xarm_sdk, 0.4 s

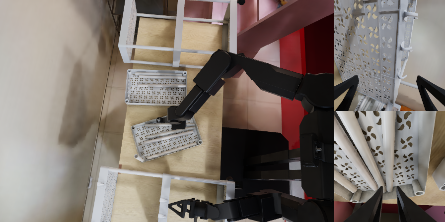R 444 -154 59, -27 -3 -96, 13 -99 -1, 23. L 441 232 191, 92 0 -38, 38 1 92, 99. Camera 494 122 1285, 3 -26 -97, -99 -11 0
right.set_servo_cartesian([443.5, -154.3, 59.3, -179.7, 15.8, 7.6])
right.set_gripper_position(199)
left.set_servo_cartesian([441.4, 232.3, 190.9, 112.3, 0.5, 90.5])
left.set_gripper_position(840)

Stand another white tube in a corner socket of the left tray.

right.set_servo_cartesian([439.4, -155.5, 57.1, -179.8, 16.5, 7.6])
right.set_gripper_position(203)
left.set_gripper_position(846)
